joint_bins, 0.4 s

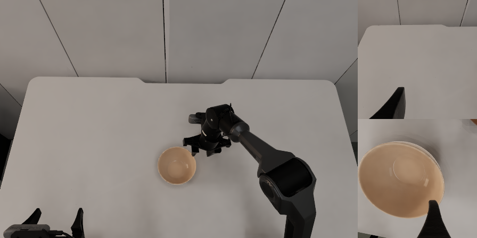R joints 24 119 -85 14 62 16, 324 -83 137, -13 20 -97, 3 -98 -20, 45. L joints -6 0 -26 -4 60 4, 114 298 300, 88 -3 -47, -2 -100 3, 100. Camera 24 14 1043, 42 -3 -91, -2 -100 2

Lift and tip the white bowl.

130 136 125 129 128 129 114 128 128 128 128 128 128 255
